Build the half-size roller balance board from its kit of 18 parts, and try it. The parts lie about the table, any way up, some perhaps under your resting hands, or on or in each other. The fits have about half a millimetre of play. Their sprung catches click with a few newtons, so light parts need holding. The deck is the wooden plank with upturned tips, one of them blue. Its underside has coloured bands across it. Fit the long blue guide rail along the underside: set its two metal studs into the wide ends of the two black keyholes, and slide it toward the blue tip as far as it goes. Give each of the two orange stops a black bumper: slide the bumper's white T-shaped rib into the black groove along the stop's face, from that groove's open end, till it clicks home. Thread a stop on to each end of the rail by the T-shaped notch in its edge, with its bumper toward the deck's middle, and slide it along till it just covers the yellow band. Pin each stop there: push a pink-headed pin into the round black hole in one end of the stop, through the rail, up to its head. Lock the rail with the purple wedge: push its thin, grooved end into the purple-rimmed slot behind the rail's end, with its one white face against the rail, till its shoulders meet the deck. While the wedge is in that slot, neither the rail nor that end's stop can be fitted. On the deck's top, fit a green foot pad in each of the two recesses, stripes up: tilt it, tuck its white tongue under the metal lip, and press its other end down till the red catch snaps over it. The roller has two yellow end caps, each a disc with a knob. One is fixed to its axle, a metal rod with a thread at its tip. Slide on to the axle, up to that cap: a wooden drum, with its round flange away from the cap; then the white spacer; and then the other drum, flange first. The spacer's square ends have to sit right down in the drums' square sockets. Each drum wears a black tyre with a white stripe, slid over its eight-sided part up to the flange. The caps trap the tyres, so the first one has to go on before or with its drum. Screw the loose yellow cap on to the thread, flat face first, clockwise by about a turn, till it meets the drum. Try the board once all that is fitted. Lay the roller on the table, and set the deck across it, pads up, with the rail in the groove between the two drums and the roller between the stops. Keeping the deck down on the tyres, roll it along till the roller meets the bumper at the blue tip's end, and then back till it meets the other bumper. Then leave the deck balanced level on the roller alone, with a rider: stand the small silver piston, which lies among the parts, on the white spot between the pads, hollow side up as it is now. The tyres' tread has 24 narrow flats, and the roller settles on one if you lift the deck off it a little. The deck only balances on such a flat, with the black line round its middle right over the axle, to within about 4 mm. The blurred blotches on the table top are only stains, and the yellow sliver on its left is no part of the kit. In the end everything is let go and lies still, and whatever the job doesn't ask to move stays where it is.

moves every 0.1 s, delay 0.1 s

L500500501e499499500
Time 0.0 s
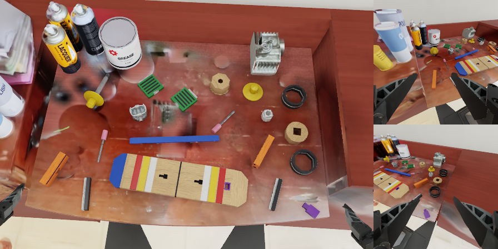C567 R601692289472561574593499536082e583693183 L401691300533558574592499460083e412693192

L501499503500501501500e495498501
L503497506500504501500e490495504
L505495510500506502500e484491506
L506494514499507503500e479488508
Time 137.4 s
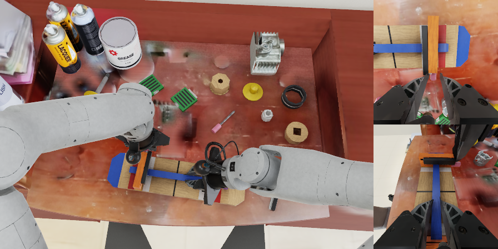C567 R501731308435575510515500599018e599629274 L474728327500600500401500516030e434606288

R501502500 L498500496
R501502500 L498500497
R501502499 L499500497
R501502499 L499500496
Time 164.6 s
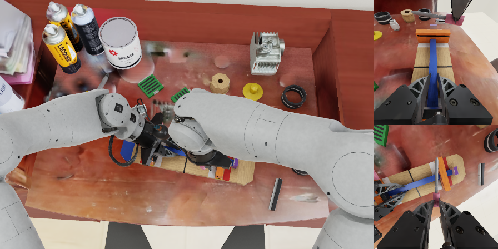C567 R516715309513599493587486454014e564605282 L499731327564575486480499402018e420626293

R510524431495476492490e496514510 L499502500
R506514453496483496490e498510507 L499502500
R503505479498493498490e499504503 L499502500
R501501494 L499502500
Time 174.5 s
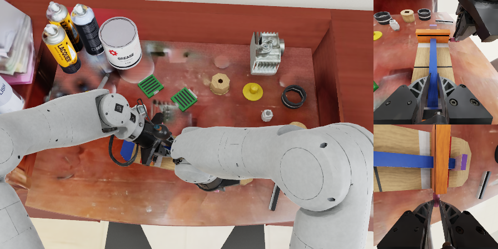C567 R525733303524597494595475481013e550605284 L499731327564575486480499402018e420626293

R501500504
R501499504
R501499504
R501500504
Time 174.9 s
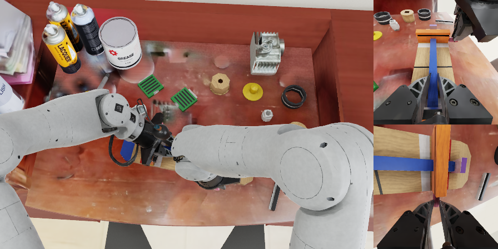C567 R525733304524597494595475481013e550605284 L499731327564575486480499402018e420626293

R501500504
R501499504
R501499503
R500500503
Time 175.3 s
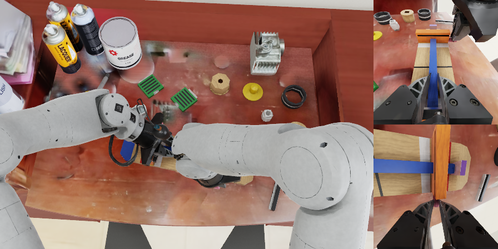C567 R525733304524597493595475482013e550605284 L499731327564575486480499402018e420626293

R500500502
R500499502
R501499502
R500499502
R500500502
R500500502
R500499502
R501499502
R500499502
R500500502
R500500502
R500499502
R501499502500500499514
R500499502500500499512
R500500502500500500509
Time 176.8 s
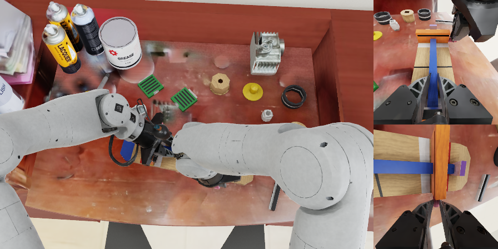C567 R525732305525597494595475481024e550605284 L499731327564575486480499402018e420626293

hold
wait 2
R498494500500499500510
R497488501500499500510
R496485502500500500505
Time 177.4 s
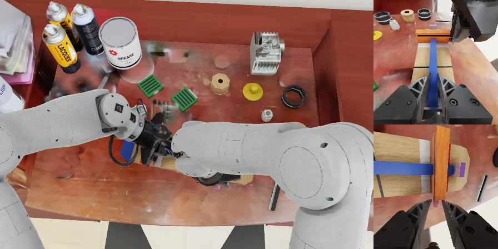C567 R525730305525597493595474482033e550605284 L499731327564575486480499402018e420626293

R496485501
R497489501
R498495501
hold
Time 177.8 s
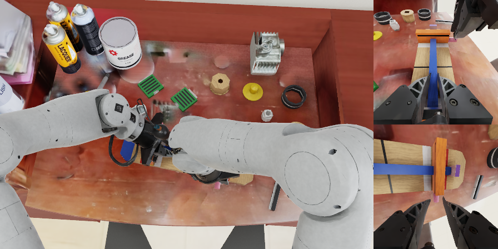C567 R524727306525597493595474482034e551602282 L499731327564575486480499402018e420626293

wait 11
R500500499500501501500e501499499
R497500496500505503500e504498498
R494501493499511506500e508497497
R491500491499516510500e511495496
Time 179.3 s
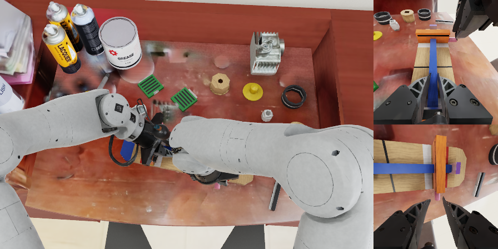C567 R522727304519598491594479474034e552601281 L499731327564575486480499402018e420626293

R489499491499521512500e515493494
R487497493499525513500e518493493
R485495498500528515500e520493491
R486492503501531515500e522492489
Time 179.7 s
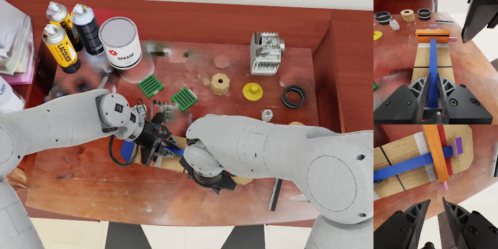C567 R516726301498599487584495446034e558599279 L499731327564575486480499402018e420626293

R489489509502534515500e524492488
R493488514502536514500e525493486
R500488518502537512500e525494486
R507488521503537510500e525495485
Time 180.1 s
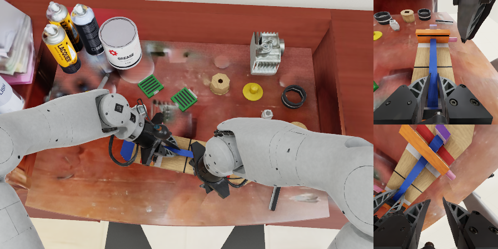C567 R511721306472596499545512412034e567596273 L499731327564575486480499402018e420626293

R515489520502537508500e525496484
R522491517501536507500e524497484
R527494514500534505500e523498484
R530497508499532502500e521499485
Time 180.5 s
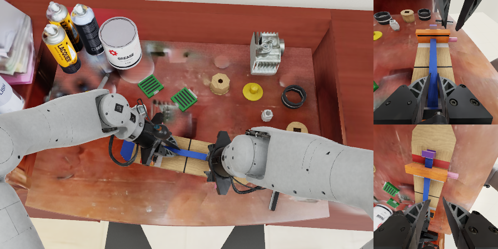C567 R517717314466592519491517402034e577595266 L499731327564575486480499402018e420626293

R530499503498529501500e519500486
R528501498497524501500e517501487
R526502495497520500500e515501489
R522503493497516499500e512501491
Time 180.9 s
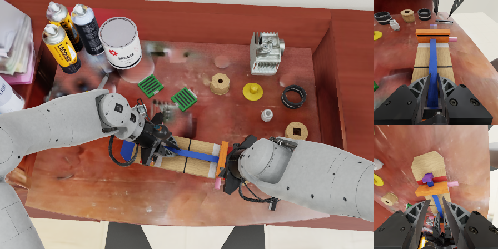C567 R529716315474592529452514413034e584595261 L499731327564575486480499402018e420626293

R515502493497512499500e509501493
R509501496498507500500e505501496
R504501499e502500498
hold
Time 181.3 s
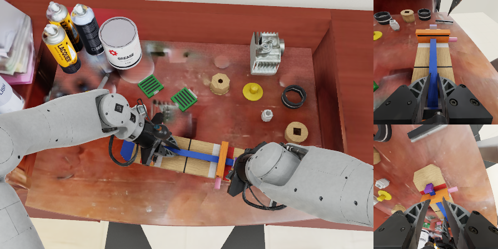C567 R535717313479593529440511421034e587595258 L499731327564575486480499402018e420626293

hold
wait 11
R499500502500502500500e501501500
R499499507501506502500e506505501
R500499513502512504500e513511502
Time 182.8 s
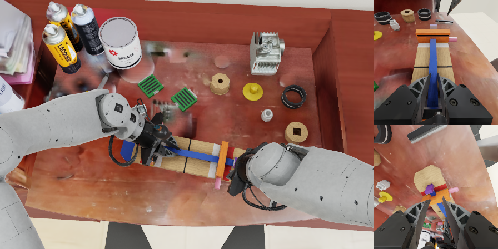C567 R535717313480593530438511423034e588596258 L499731327564575486480499402018e420626293

R504499519502519506500e518517503
R509501520500524507500e522522502
R516504519499527506500e525527501
R524507514496530505500e527531499
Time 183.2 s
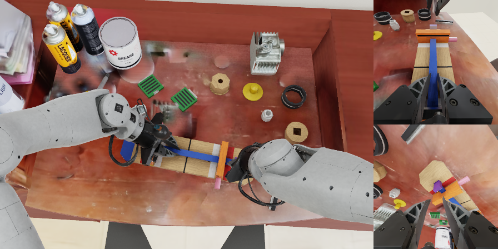C567 R540718321484591538413506450034e597605258 L499731327564575486480499402018e420626293

R530511505492532504500e527533496
R534515496490532503500e526533494
R535518485487530502500e524533491
R534518476484528501500e522532488
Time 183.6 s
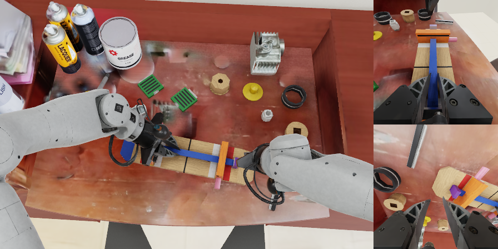C567 R552723320495595531401498490034e606617256 L499731327564575486480499402018e420626293

R531516471484525501500e519529487
R525513470485521501500e515525486
R519510471486516501500e512521488
R512506478489511501500e508515491
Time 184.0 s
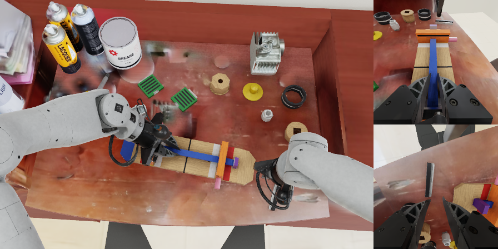C567 R564729306501600508403499525034e613628251 L499731327564575486480499402018e420626293

R507503487494507501500e504509495
R503501496498503500500e502503498
hold
hold
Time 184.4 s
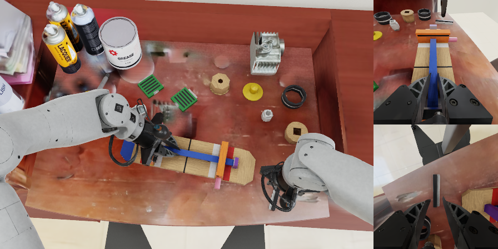C567 R567730301500600500406500533034e615631248 L499731327564575486480499402018e420626293

hold
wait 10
R500506501
R500511501
R500513500
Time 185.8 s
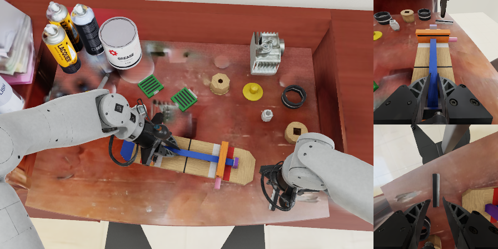C567 R567732302500600500406500533034e615632249 L499731327564575486480499402018e420626293

R500509499
R501508499
R501509500
R500509500
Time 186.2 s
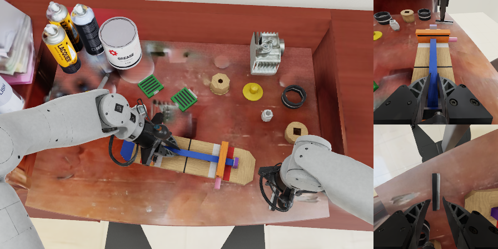C567 R567735302500600500406500533034e615632251 L499731327564575486480499402018e420626293

R500508500
R501508500
R501506500
R500505500
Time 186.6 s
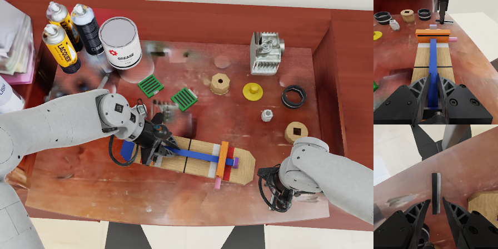C567 R567739302500600500406500533034e614633252 L499731327564575486480499402018e420626293

R500503500500500500466
R500501500500500500466
R500500500500500500481
R500500500500500500484
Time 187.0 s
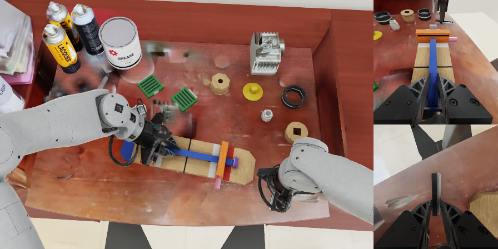C567 R567739302500600500406500533017e614633253 L499731327564575486480499402018e420626293

R500500500500500500484
R500500500500500501484
R500494500
R500488500
R500485501
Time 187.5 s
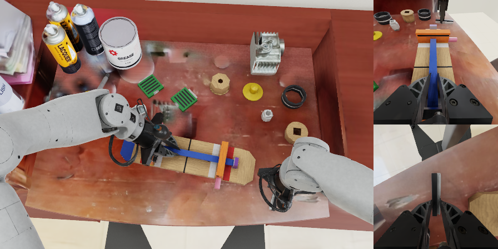C567 R567737302500600499406500534017e614633252 L499731327564575486480499402018e420626293

R499487501
R499492501
R499497500
hold
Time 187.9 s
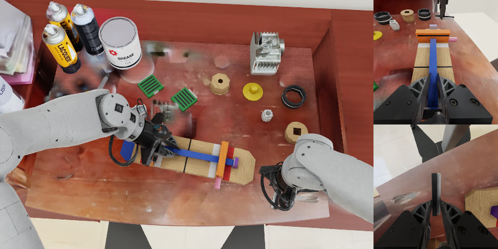C567 R567734302500600500406500534017e615632250 L499731327564575486480499402018e420626293

hold
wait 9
R494497504502496500490e498497503
R478489513508485501490e493490509
R457479520513471502490e487480516
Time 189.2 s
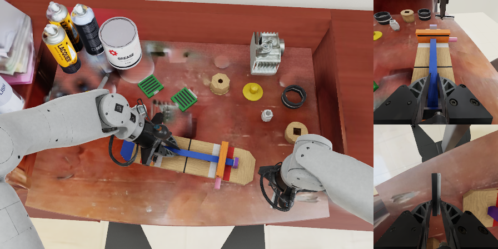C567 R563732304499600505403498525017e613629252 L499731327564575486480499402018e420626293

R441473515514461502490e481472521
R434472502513455501490e476468522
R438475486509453499490e473467519
R450482474505457497490e474469514
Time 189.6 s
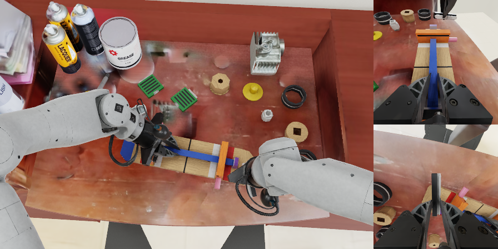C567 R541723308490598519405496470017e607620259 L499731327564575486480499402018e420626293

R467489473503466496490e478475510
R482495480501479497490e485484505
R493498492500492499490e494493502
R499500498
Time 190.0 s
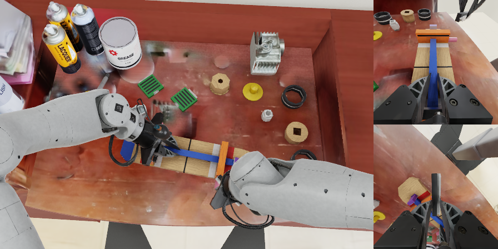C567 R529719300487598517425502434017e599612263 L499731327564575486480499402018e420626293

hold
hold
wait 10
R499499502501500500490e498498501
R497499506503498500490e496497502
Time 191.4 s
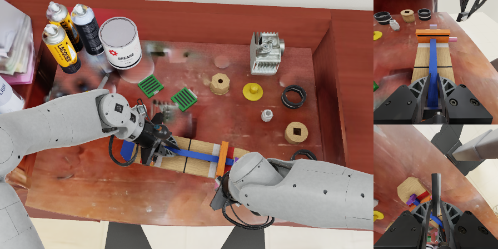C567 R528719300486597518425502434017e599611263 L499731327564575486480499402018e420626293

R495499511505496500490e493495504
R493498515507494500490e490493505
R490496520510492500490e487491506
R486494522511489500490e484489507
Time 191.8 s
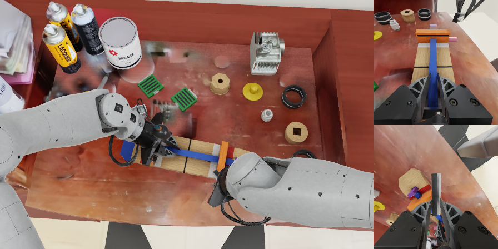C567 R526718305485596525430508429017e596609264 L499731327564575486480499402018e420626293

R482493523512486499490e481488507
R479492523513484499490e479487507
R475492520513481500490e477486506
R473492516512478499490e475485505
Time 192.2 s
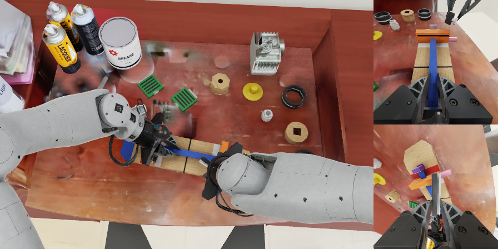C567 R518715314478590538448522418017e589604267 L499731327564575486480499402018e420626293

R472494511512476498490e473485505
R470495505511473498490e471485504
R472499497509471496490e470485503
R475502492508469494490e469486502
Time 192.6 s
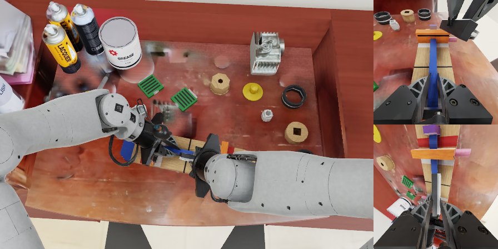C567 R505712317464584541483538409017e578598269 L499731327564575486480499402018e420626293

R479506485506468492490e468487501
R486509481505468490490e468488500
R493513477504468488490e468490499
R502516476502468487490e468491498
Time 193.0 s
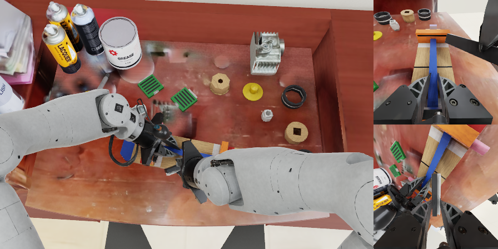C567 R497715310457586528533544416017e565593270 L499731327564575486480499402018e420626293

R510517476501469485490e469492497
R518517479501471484490e470494496
R523516481500473483490e472495496
R529514486500475483490e474497496
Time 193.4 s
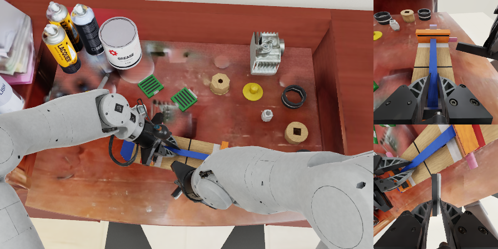C567 R503723298471595509579528445017e552590269 L499731327564575486480499402018e420626293

R529511490499478484490e476498495
R530509494499481485490e479499496
R526506497500484487490e482499496
R523503498500488489490e486499496
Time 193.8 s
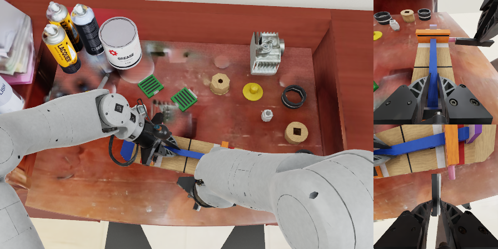C567 R515727293491600501595508471017e543589268 L499731327564575486480499402018e420626293

R516502500500491491490e490500497
R509501501500495495490e494500499
R502500501e497500499
hold
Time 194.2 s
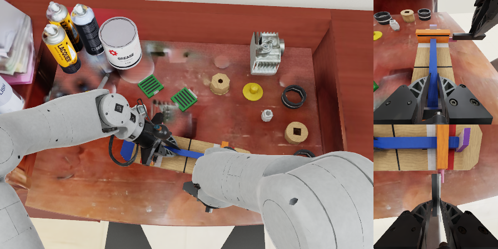C567 R520728293500600500598500479017e540589267 L499731327564575486480499402018e420626293

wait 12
R500500501
R500500502
R501501502
R501501502
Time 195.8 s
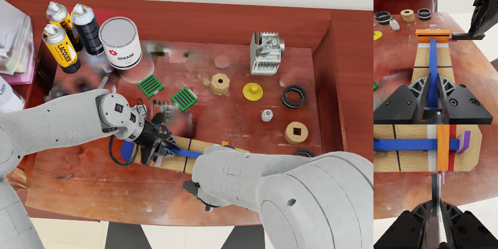C567 R520727294499600500598501479017e540589267 L499731327564575486480499402018e420626293

hold
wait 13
R500500501
R501500503
R501500503
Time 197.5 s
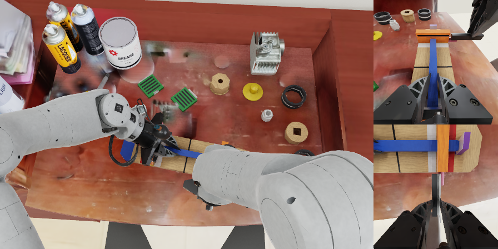C567 R520728295500600500598500480017e540589268 L499731327564575486480499402018e420626293

R500500503
R500500503
R500500502
R500500502
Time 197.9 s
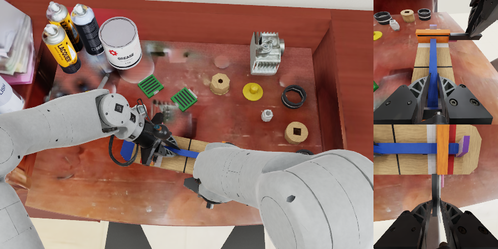C567 R520728296500600500598500479017e540589268 L499731327564575486480499402018e420626293

R500500503e506502504
R500500503e506502504
R499499503
R499499503
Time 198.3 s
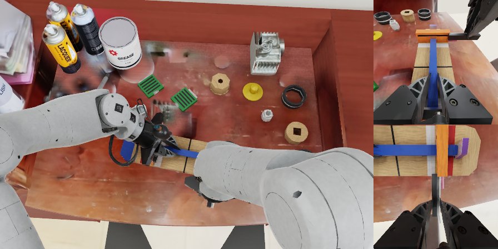C567 R521728296500600500598500479017e541590269 L499731327564575486480499402018e420626293

R499500503
hold
hold
hold
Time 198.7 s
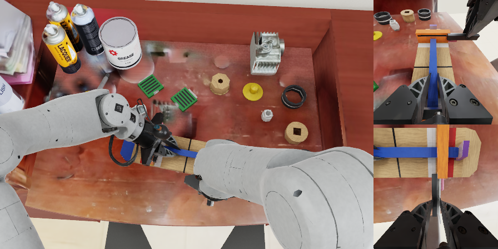C567 R520728297500600500598500479017e542590269 L499731327564575486480499402018e420626293

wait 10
R501500506
R502500511500499500490
R503500515
R502500509
R502500509
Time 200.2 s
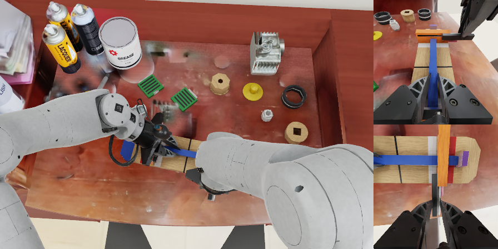C567 R521728302499600500598501480017e542591271 L499731327564575486480499402018e420626293

R502500512
R502500515
R502500509
R501500503500500500514
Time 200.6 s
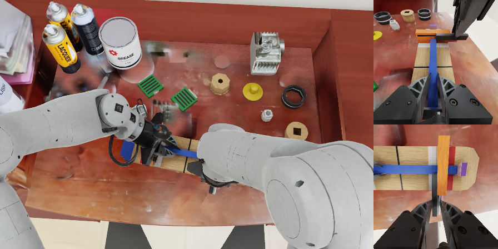C567 R522728306499600500598500480017e543592272 L499731327564575486480499402018e420626293

R500500500500499500514
R500500500500499500511
hold
hold
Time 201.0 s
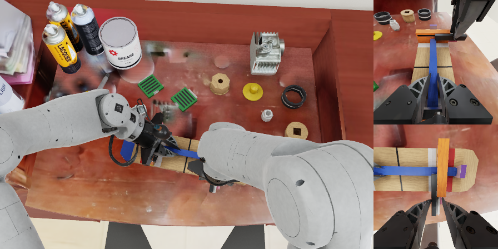C567 R523728306500600500598500481030e543592272 L499731327564575486480499402018e420626293

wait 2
R499500494
R499500488
R498500485
R498500485500501500500
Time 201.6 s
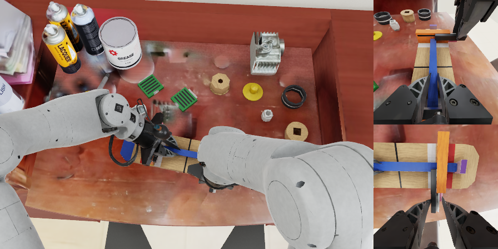C567 R522728303500600500598500481030e543592271 L499731327564575486480499402018e420626293

R499500490
R499500490
R499499488
R499499484
